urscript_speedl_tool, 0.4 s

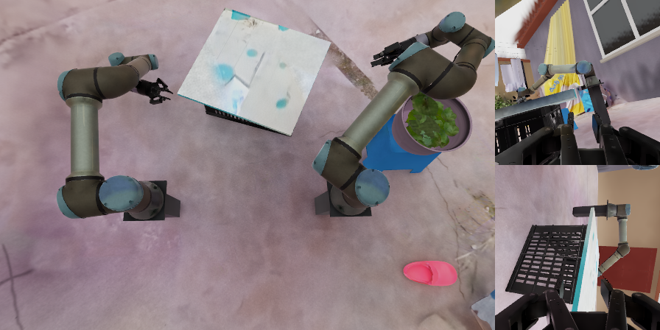R 587 1078 785, -93 28 -23, -27 -96 -8, 56. L -395 1183 666, 89 -22 -40, -34 27 -90, 29. Camera 1465, 0 97 25, 100 0 0

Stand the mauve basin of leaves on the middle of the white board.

speedl(in_tool([0.032, 0.001, -0.045, 0.15, 0.04, -0.05]), a=5) # right
rq_move(190) # right
speedl(in_tool([0.000, 0.000, 0.000, 0.00, 0.00, 0.00]), a=5) # left
rq_move(171) # left
